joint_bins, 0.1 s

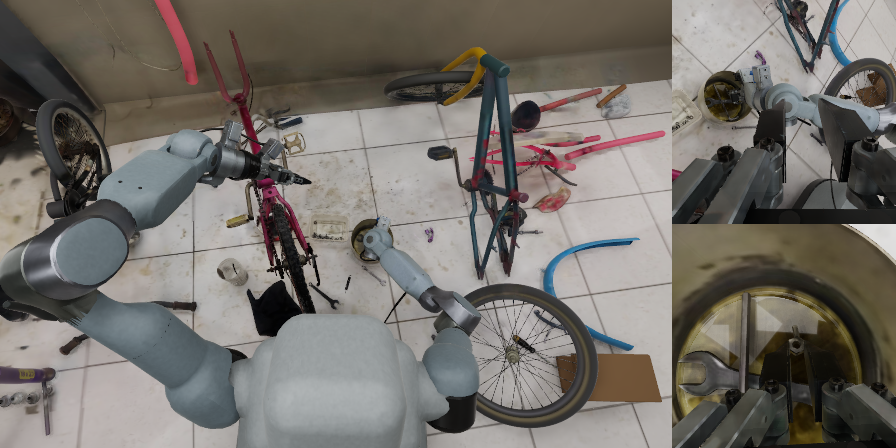R joints -35 70 -25 64 92 -21 55, 513 -173 35, 32 -12 -94, -35 -94 0, 10. L joints -88 -64 145 -97 -140 25 52, 487 84 620, 11 -76 -64, -57 -58 58, 22. Camera 63 -2 1463, 34 0 -94, 2 -100 0

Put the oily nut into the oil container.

128 128 128 128 128 128 127 60 128 128 128 128 128 128 128 54
